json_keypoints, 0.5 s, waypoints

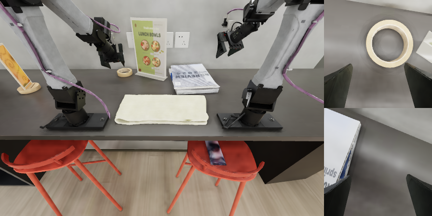R 414 -346 134, 66 29 -70, 40 -92 0, 87. L 401 282 78, 77 2 -64, 12 -99 12, 81. Camera -328 2 343, 77 1 -64, 1 -100 0
{"right": {"points": [335.5, -380.8, 217.5, 392.8, -297.4, 133.8, 435.6, -395.4, 133.6]}, "left": {"points": [308.7, 279.4, 154.7, 407.1, 232.2, 83.7, 394.6, 331.6, 71.9]}}

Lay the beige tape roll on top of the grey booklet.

{"right": {"points": [335.6, -380.8, 217.3, 392.8, -297.2, 133.6, 435.7, -395.2, 133.4]}, "left": {"points": [342.4, 286.4, 143.7, 433.2, 232.3, 68.0, 433.5, 332.3, 63.0]}}
